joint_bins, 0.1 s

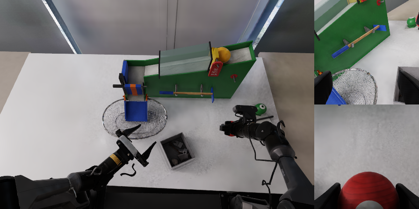R joints -5 79 -40 27 36 -28, 296 -276 126, 42 19 -89, 7 -98 -17, 65. L joints -60 72 -7 -21 -51 22, 218 75 189, 75 -63 -20, -66 -70 -27, 82. Camera 3 0 875, 46 5 -89, 6 -100 -2

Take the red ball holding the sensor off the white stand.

136 126 128 130 129 127 136 129 133 125 138 125 127 211
